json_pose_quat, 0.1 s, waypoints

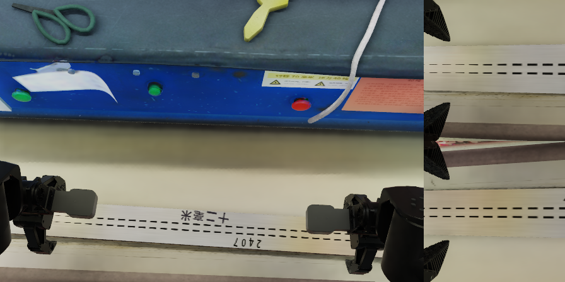R 308 -302 29, 0 0 -100, 100 -3 0, 94. L 325 327 30, -1 0 -100, -100 3 1, 94. Camera 167 -14 950, 37 1 -93, 3 -100 0
{"right": {"position": [0.308, -0.302, 0.029], "rotation": [0.003, -0.718, -0.696, 0.001], "gripper": 0.094}, "left": {"position": [0.325, 0.327, 0.030], "rotation": [0.002, 0.698, -0.716, -0.004], "gripper": 0.094}}

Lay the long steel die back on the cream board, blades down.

{"right": {"position": [0.314, -0.303, 0.077], "rotation": [0.001, -0.717, -0.697, -0.001], "gripper": 0.095}, "left": {"position": [0.333, 0.326, 0.067], "rotation": [0.000, 0.698, -0.716, -0.002], "gripper": 0.095}}
